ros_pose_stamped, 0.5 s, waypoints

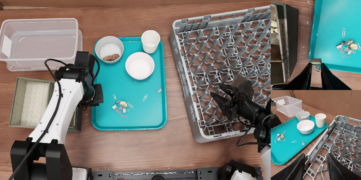R 272 -206 204, 69 60 -40, 65 -76 -1, 39. L 274 219 111, -1 0 -100, 14 -99 0, 17. Camera 61 61 906, 30 0 -95, -3 -100 -1
right_pose: {position: {x: 0.2724, y: -0.2062, z: 0.2038}, orientation: {x: -0.786, y: -0.286, z: -0.511, w: 0.196}}
right_gripper: {position: 0.0391}
left_pose: {position: {x: 0.2735, y: 0.2189, z: 0.1115}, orientation: {x: 0.998, y: 0.068, z: -0.004, w: 0.001}}
left_gripper: {position: 0.0175}

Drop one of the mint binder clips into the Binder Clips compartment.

right_gripper: {position: 0.0398}
left_pose: {position: {x: 0.2940, y: 0.2845, z: 0.1251}, orientation: {x: 0.997, y: 0.072, z: -0.003, w: 0.003}}
left_gripper: {position: 0.0133}
